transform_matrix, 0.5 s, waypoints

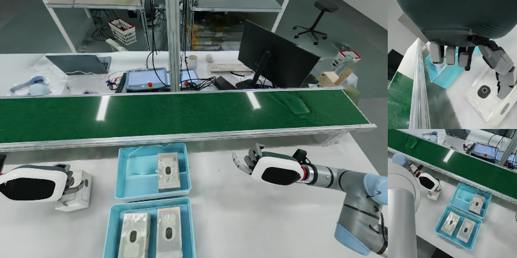R 439 -209 225, 62 53 -58, -6 77 64, 93, tips 39 55 200, 46 165 207, 32 113 125, 3 132 143, -23 143 118. L 331 499 134, 26 6 -96, 25 -97 0, 94, tips -28 61 201, -37 170 209, -19 114 125, -3 124 104, 17 127 84. Camera 152 28 825, 55 -3 -83, 3 -100 6
right matrix: -0.781 -0.056 0.622 0.439 0.364 0.769 0.526 -0.209 -0.508 0.637 -0.580 0.225; gripper: 0.093; thumb: 0.039 0.055 0.200; index: 0.046 0.165 0.207; middle: 0.032 0.113 0.125; ring: 0.003 0.132 0.143; little: -0.023 0.143 0.118
left matrix: 0.931 0.252 0.264 0.331 0.243 -0.968 0.065 0.499 0.272 0.004 -0.962 0.134; gripper: 0.094; thumb: -0.028 0.061 0.201; index: -0.037 0.170 0.209; middle: -0.019 0.114 0.125; ring: -0.003 0.124 0.104; little: 0.017 0.127 0.084

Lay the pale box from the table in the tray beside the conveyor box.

right matrix: -0.779 -0.059 0.625 0.439 0.365 0.767 0.527 -0.209 -0.510 0.639 -0.576 0.225; gripper: 0.096; thumb: 0.038 0.056 0.200; index: 0.045 0.164 0.207
left matrix: 0.931 0.248 0.266 0.328 0.240 -0.969 0.064 0.505 0.274 0.005 -0.962 0.124; gripper: 0.096; index: -0.036 0.169 0.209; little: 0.016 0.127 0.084
